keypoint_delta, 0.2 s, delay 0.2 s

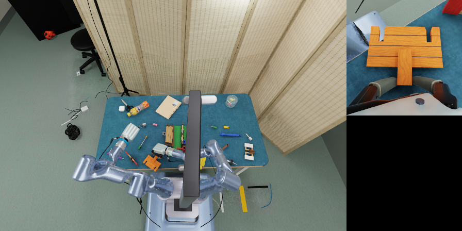R -150 1393 417, -28 86 -42, -83 0 56, 21, tips -6 74 132, -4 120 140, -12 86 85, -30 86 81, -49 91 78. L -277 1133 504, -5 94 33, 50 -26 82, 35, tips -8 66 135, -6 124 142, 5 86 85, 23 87 81, 41 93 78. Camera 1403, -1 87 49, 100 1 0

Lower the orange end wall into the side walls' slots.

R501495500482500513517500490i500500500r500500500 L500500500503499505497502495t500500500i500500500m500500500
